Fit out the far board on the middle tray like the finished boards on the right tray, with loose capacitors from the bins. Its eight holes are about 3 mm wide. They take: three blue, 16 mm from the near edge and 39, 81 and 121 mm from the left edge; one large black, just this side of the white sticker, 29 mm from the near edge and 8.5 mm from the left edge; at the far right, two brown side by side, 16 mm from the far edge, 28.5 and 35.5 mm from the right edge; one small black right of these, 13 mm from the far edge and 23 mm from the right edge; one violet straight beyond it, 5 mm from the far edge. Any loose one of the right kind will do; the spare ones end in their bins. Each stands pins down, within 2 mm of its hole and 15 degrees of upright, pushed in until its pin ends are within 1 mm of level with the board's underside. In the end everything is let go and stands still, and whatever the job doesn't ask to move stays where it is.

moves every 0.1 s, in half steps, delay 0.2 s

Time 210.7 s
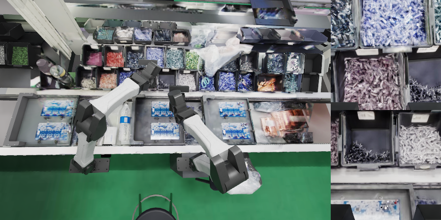C572 R528695322500572570600499501024 L491695351506577564600496496014

L499550498495492508500
L499546498495494508500
L501548497493496507500
L502548496493498507500
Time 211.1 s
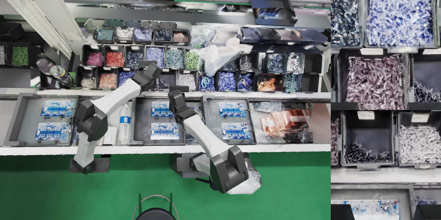C572 R528695322500572570600499501024 L491697351501576565600498501014

L505546497494498506500
L505544497494498506500
L505538497495500503500
L503522498
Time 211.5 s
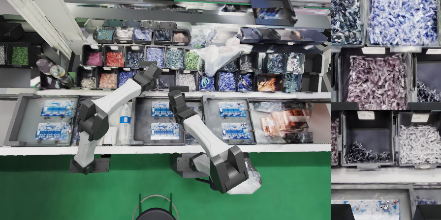C572 R528695322500572570600499501024 L490699351499576564600500502014

L503504501
L503498501
L503496501
hold
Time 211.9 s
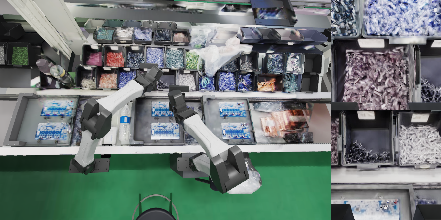C572 R528695322500572570600499501024 L491703351497578563600501502014

L502498503
L501500506
L500502512
L499506517
L498510520
L496512517
L494514518
L491512520
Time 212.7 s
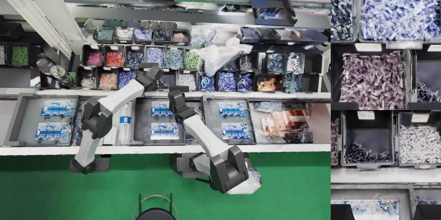C572 R528695322500572570600499501024 L492703352498577564600500502014

L491510520498500501500
L488510515
L489508509
L490508506
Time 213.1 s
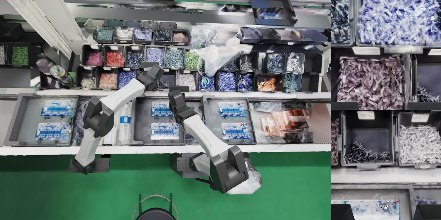C572 R528695322500572570600499501024 L492704355498577564600500503014

L490508506
L489508505
L490506504
L494504501
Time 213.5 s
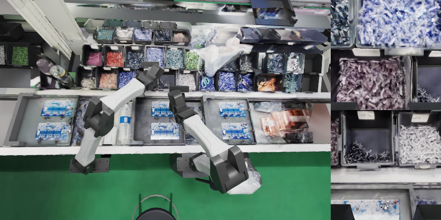C572 R528695322500572570600499501024 L492704355498577564600500503014

hold
hold
hold
hold
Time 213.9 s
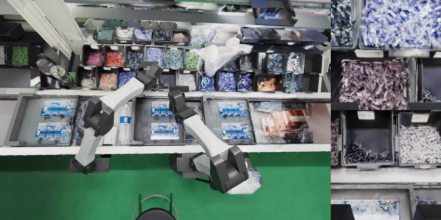C572 R528695322500572570600499501024 L491705356498577563600501503014

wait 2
L500502500
L501504497
L501508497
L502514496
L502518496
L500522496
L497526492
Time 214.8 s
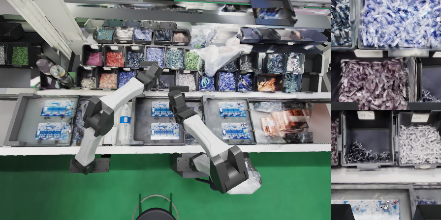C572 R528695322500572570600499501024 L491704356498577564600500502014

L496526490
L494528487
L494528487495500503500
L494528487495500503500
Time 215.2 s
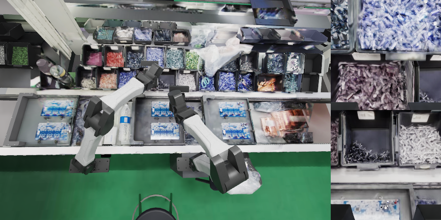C572 R528695322500572570600499501024 L492704357499576565600499502014

L493526485495500503500
L494526487
L494522487
L495518489
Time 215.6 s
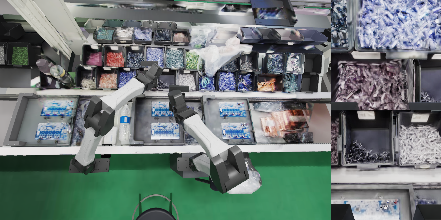C572 R528695322500572570600499501024 L492705357499576564600499502014

L495518489
L495518489
L495518489
L494518490
L494518490
L495518489
L495518489
L495518489
L494518490
L494518490497498502508
L494518490497498502508
L496518490497500502506
L498516489
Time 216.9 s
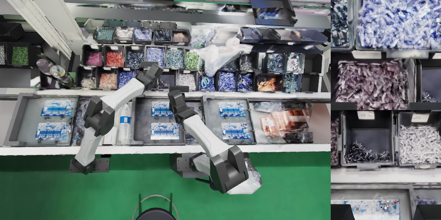C572 R528695322500572570600499501024 L491706357498576565600500503019

L497514492
L497512492
L500512493
L501510494
L501506494
L502504496
L502498496
L503490498
L504472495
L506452499497504499500
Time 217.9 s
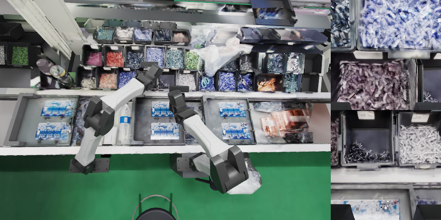C572 R528695322500572570600499501024 L491705356498576564600501503021

L504428500501510497500
L506404506504516495500
L499398498503524498500
L493388500503530498500
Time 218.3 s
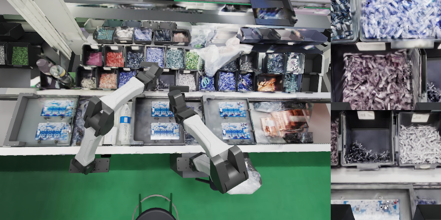C572 R528695322500572570600499501024 L489705353496581558600505500022

L487384501502536496500
L486382504504538495500
L489384505504542495500
L491390505504544495500
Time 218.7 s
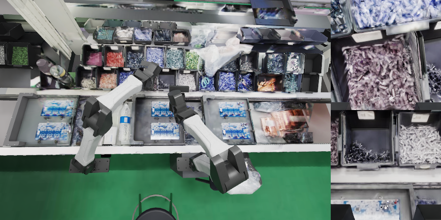C572 R528695322500572570600499501024 L486703348500586550599509485022

L494394506505544492500
L493394507506544491500
L494390509510544489500
L494388509511544488500
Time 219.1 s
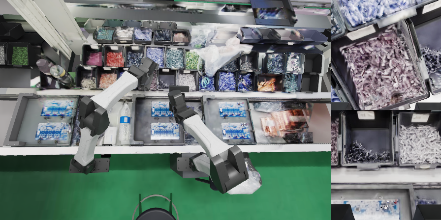C572 R528695322500572570600499501024 L482699346507591541593508466022

L494388506511546488500
L494392506511546488500
L496400509512546485500
L497408514512546485500
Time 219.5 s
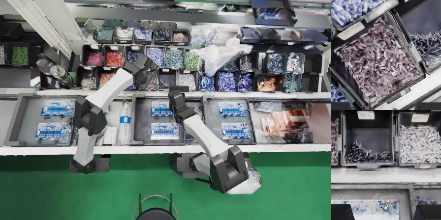C572 R528695322500572570600499501024 L479695344515593533585505447022

L500418519514546484500
L504430526516546483500
L508446528516546483500
L509460530514546484500
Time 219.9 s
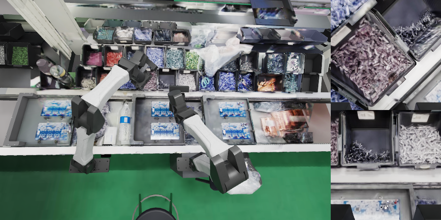C572 R528695322500572570600499501024 L477692344526593525572499430022

L510472531513546483500
L508488532511546484500
L507500531509546485500
L507502531509546485500
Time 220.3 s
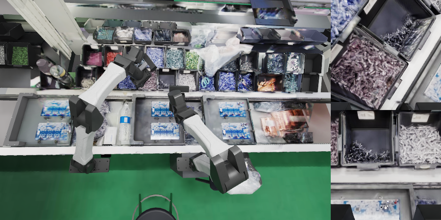C572 R528695322500572570600499501024 L477691347538590521555496417022

L511498533513544483500
L514496538516544481500
L515496543518542480500
L515498543519538481500
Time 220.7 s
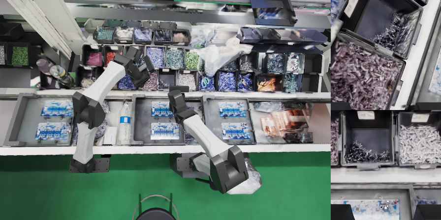C572 R528695322500572570600499501024 L478697350547588511536492407022

L512496535516530483500
L510492531517524485500
L512486530515520486500
L510482531516516488500
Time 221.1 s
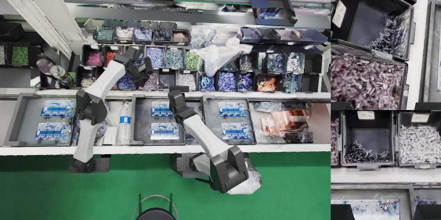C572 R528695322500572570600499501024 L479702353555583505520493402022

L508486532514514489500
L505486530514512492500
L505484530514512492500
L502484527514510492500
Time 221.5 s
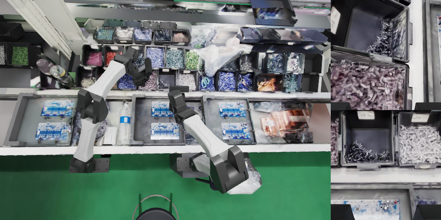C572 R528695322500572570600499501024 L480704355560580502511494401022

L501482525512508493500
L499480522511504495500
L499480522510502496500
L497480521511500498500
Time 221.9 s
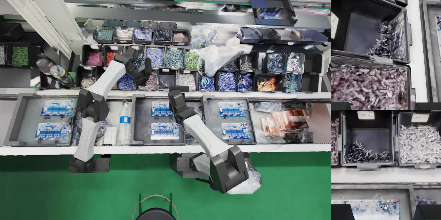C572 R528695322500572570600499501024 L481705357562578501506496400022

L497480521511500498500
L495480519509500499500
L496480517507500500500
L497484514506500499500
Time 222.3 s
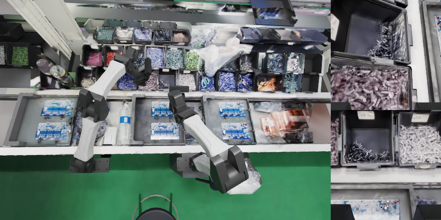C572 R528695322500572570600499501024 L481705357563578501506497400022

L499492506
hold
hold
hold
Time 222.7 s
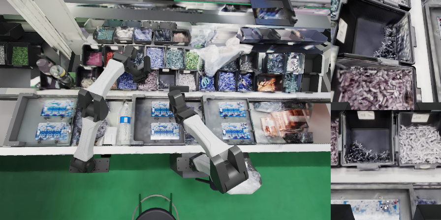C572 R528695322500572570600499501024 L481703360564577504506500400022

L503500498
L506502499
L517504497
L524508497
L523508500
L527510498
L528512497
L528510497
L527508498
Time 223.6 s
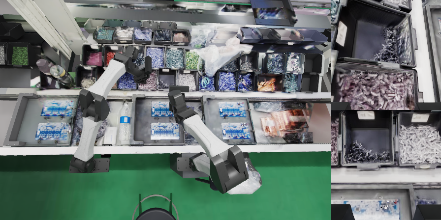C572 R528695322500572570600499501024 L483703360564577504505501400022

L523506500
L521506499
L521506499
L516506499
